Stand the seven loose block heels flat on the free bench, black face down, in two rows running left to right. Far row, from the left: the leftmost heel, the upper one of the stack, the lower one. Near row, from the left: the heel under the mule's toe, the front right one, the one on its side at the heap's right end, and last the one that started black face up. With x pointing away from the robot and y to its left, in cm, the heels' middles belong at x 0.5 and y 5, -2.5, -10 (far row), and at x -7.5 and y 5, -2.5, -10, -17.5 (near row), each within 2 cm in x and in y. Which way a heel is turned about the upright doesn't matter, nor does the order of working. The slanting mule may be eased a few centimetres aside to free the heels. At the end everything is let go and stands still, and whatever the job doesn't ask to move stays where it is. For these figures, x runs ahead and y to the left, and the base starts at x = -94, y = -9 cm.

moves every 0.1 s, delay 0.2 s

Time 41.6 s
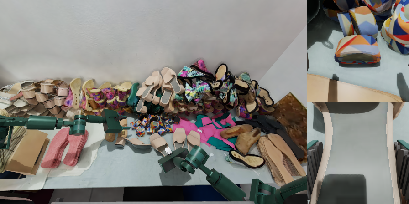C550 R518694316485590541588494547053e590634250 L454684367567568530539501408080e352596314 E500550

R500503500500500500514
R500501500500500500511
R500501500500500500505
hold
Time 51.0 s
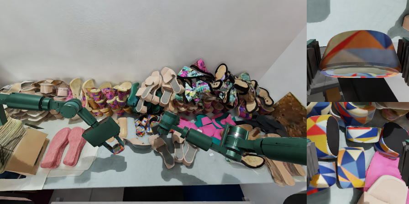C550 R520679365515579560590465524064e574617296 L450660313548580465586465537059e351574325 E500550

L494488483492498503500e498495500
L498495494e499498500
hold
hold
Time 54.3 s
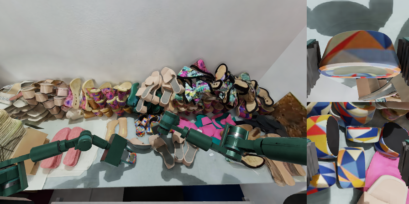C550 R520679365515579560590464524064e574617296 L465695312563576488520499598059e360623283 E500550

L501506500
L500504500501500500514
L500501500501500500512
L500500500500500500506
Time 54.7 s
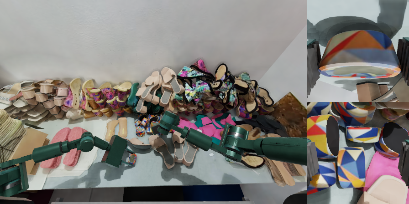C550 R520679365515579560590464524064e574617296 L465698311563576488520500598062e361624283 E500550

hold
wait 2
L499495500
L497489500
L496487501
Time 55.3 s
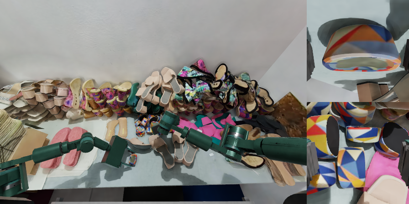C550 R520679365515579560590464524064e574617296 L466698311564576488520499598071e360624283 E500550

L496487501
L496488501
L496488501
L496487501
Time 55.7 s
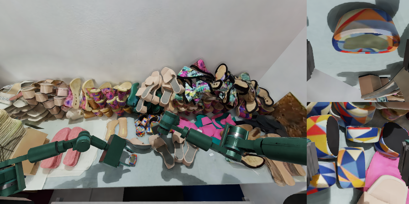C550 R520679365515579560590464524064e574617296 L464693310564576487520500598071e358623283 E500550

L497491501
L498497501
hold
hold
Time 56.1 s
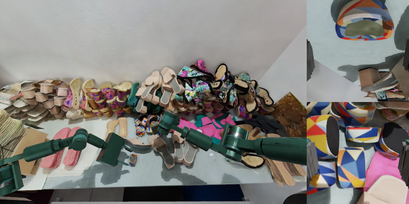C550 R520679365515579560590464524064e574617296 L463688310564576487520500598071e356622283 E500550

hold
L500499500502503501500e501500503
L501497498509512502500e503499507
L501493498517522504500e506497512
L499490500523530506500e509496517
L498486505528535507500e510494521
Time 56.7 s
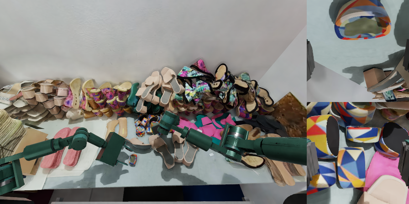C550 R520679365515579560590464524064e574617296 L463687310560579487532491594071e357621286 E500550

L497483511532538509500e511492523
L496480517533539510500e512491524
L495476521532536510500e512491522
L495475522530532510500e510491520
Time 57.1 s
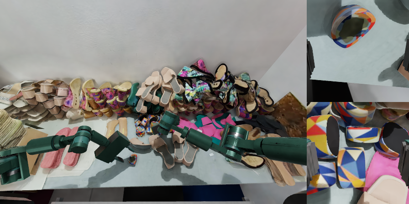C550 R520679365515579560590465524064e574617296 L461681313544590496577464552071e361618294 E500550

L496476520525527509500e509491518
L497479517519519507500e507493513
L499487511511510504500e505496508
L500495504504504502500e502499503
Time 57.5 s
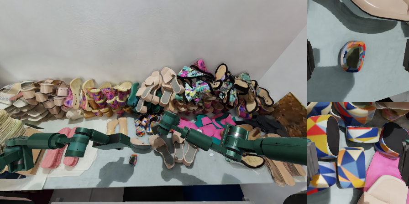C550 R520679365515579560590465524064e574617296 L459671321534592517594466497071e365614302 E500550

hold
hold
hold
hold
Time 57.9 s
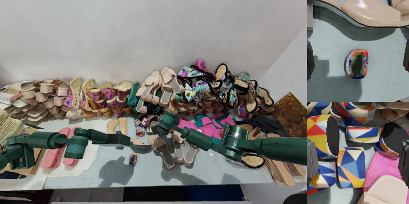C550 R520679365515579560590465524064e574617296 L459669323533592521594469488071e367613304 E500550

L502503504501501500500e502501500
L508508513503505502500e509501504
L514513524505509505500e520500509
L519516533507512507500e527499512
L522517538508514508500e532497513
L522515541508515509500e534496513
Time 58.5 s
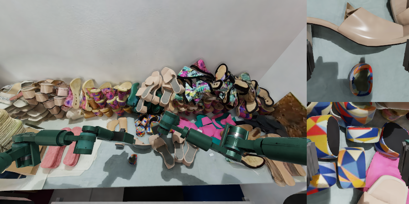C550 R520679365515579560590464524064e574617296 L463673331530592524594476477071e372613306 E500550

L520513541508514509500e533495512
L518509536507512507500e529494510
L513506529506510506500e523495507
L508503516504506504500e514497504
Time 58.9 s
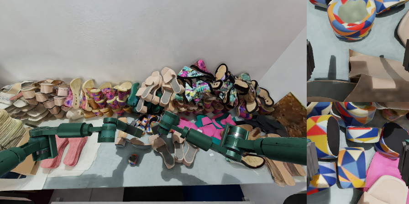C549 R520679365515579560590464524064e574617296 L471679348523593529589492455071e385612311 E500550

L504501506e506498502
hold
hold
hold
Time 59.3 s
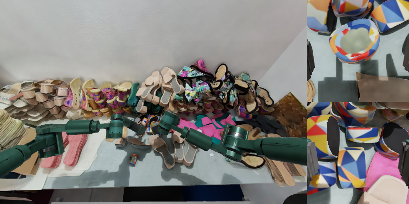C549 R520679365515579560590464524064e574617296 L474680354521592532586499448071e391610313 E500550

hold
L500506501500500500504
L499511503
L499509502
L500510501
L502513502
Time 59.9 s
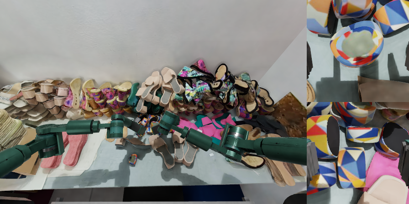C549 R520679365515579560590464524064e574617296 L474682355521592532586498448074e391610313 E500550

L502514502
L502513502
L502513502
L502512502
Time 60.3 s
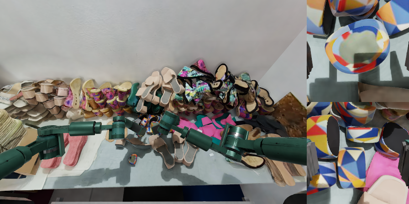C549 R520679365515579560590464524064e574617296 L475688356521592532586498448074e392611312 E500550

L501508501
L500504500
L500502499499501500495
L500501500499501500495
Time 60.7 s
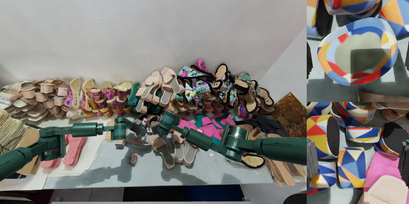C549 R520679365515579560590464524064e574617296 L475692357521592532586498448074e393612311 E500550

L500500500500500500490
L501500500500500500490
L500501500500500500490
L500500500500500500490
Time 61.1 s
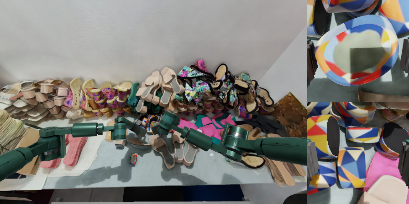C549 R520679365515579560590464524064e574617296 L475692357521593531585498447065e393612311 E500550

L500500500500500500490
L500500500500500500495
L500501500500500500495
L500494500500500500495
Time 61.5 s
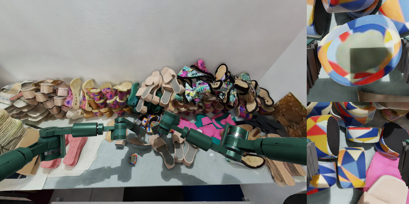C549 R520679365515579560590464524064e574617296 L475692357521593531585498447060e393612311 E500550

L500488500500500500505
L501493500
L500493498
L500489496
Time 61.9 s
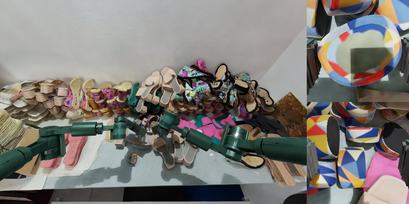C549 R520679365515579560590464524064e574617296 L475690356521593531585498447060e393611312 E500550

L501488496
L501488495
L501487495
L500491497
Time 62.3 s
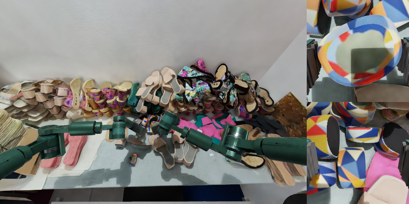C549 R520679365515579560590464524064e574617296 L476685354521593531585498447060e392611312 E500550

L500497499
hold
hold
hold
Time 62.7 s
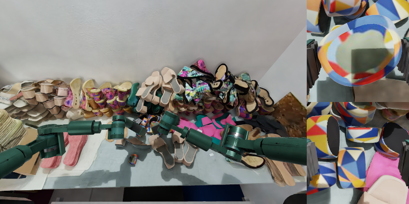C549 R520679365515579560590464524064e574617296 L476682353521593531585498447060e392610313 E500550

L503497494e500500500
L510490477498501498500e500500500
L516482458496503495500e497500501
L517476442494505494500e496500501
L514473433493506495500e497500501
L508472432493506495500e497499501
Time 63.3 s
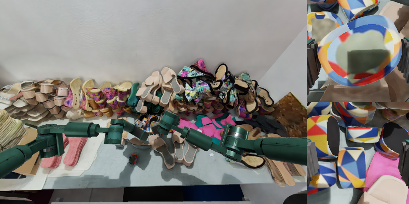C550 R520679365515579560590464524064e574617296 L481676340527593526583491445060e392610313 E500550

L501473436494506496500e496499501
L496479450495505497500e497500501
L496488471497503498500e497500500
L498496489e499500500
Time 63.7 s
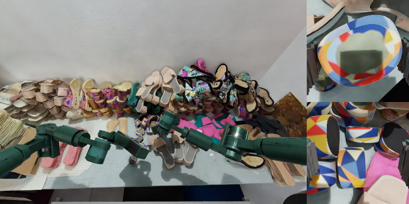C550 R520679365515579560590464524064e574617296 L484664312535593514577480440060e391610313 E500550

L500499498
hold
hold
hold
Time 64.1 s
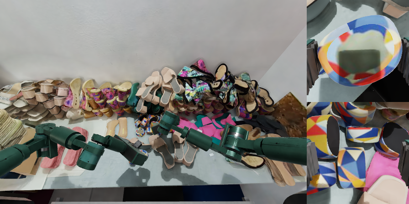C550 R520679365515579560590464524064e574617296 L483662306536592512576478438060e390610313 E500550

L501509502502501500500e500504496
L504529507506503502500e501513486
L506550510510506504500e504522476
L504561507512510505500e503525470
L499556503512511506500e502522472
L499536499509508504500e502514480
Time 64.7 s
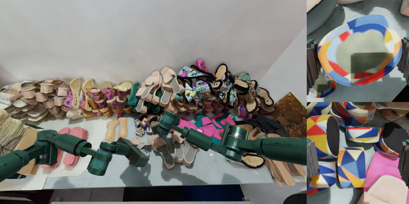C550 R520679365515579560590464524064e574617296 L484677311534592520572489432060e391615307 E500550

L500514498503503502500e501506491
L500503499
hold
hold
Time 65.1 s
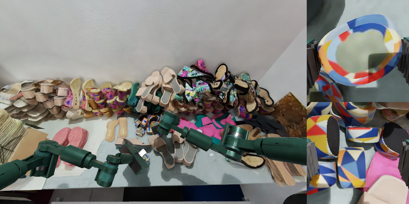C550 R520679365515579560590464524064e574617296 L484690310531591526566499425060e391621300 E500550

hold
L500506500500499499500
L500512501500498498500
L501514500500498498500
L501514500500498498500
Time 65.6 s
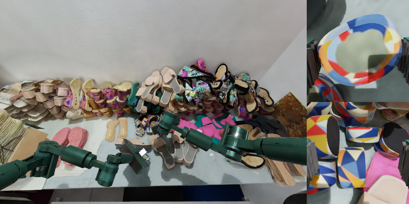C549 R520679365515579560590464524064e574617296 L484691311532591527566499425060e391621299 E500550

L501514500500497498500
L501512500
L501508500
L500506500
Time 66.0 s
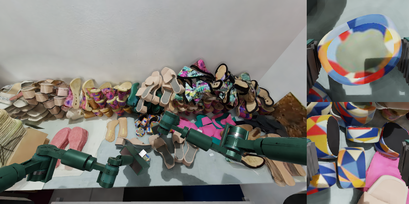C549 R520679365515579560590464524064e574617296 L484697312533590528569497428060e390623296 E500550

L500503500500500499514
L500501499500500499512
L499501499500500500506
hold
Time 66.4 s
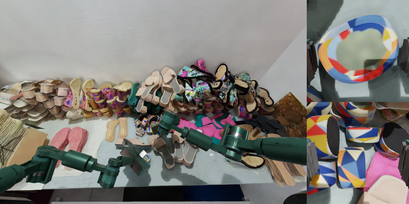C549 R520679365515579560590464524064e574617296 L485699311534590528569497428069e390623295 E500550

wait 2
L499495500
L499489499
L498486499
L498486499
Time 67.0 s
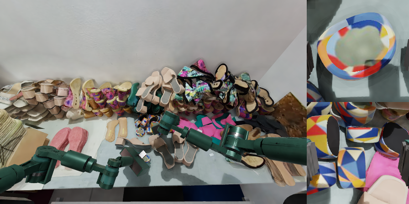C549 R520679365515579560590464524064e574617296 L485697311534590528569496428073e389623295 E500550

L498487499
L499487499
L498486499
L499490499
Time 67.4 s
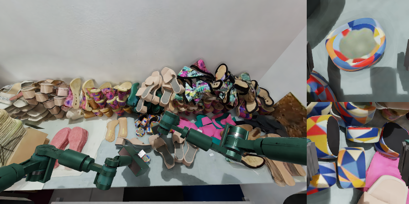C550 R520679365515579560590464524064e574617296 L484691310534590528569496428073e389623296 E500550

L499497500
hold
hold
hold
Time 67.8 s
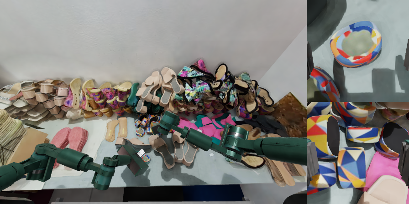C550 R520679365515579560590464524064e574617296 L483688310534590528569496428073e387622298 E500550

hold
L501494500499501497500e493499503
L502476499495503490500e475492510
L502452498491506482500e456484517
L500433497491507477500e446478518
L497430496494507479500e450477513
L497450496497505486500e468484507
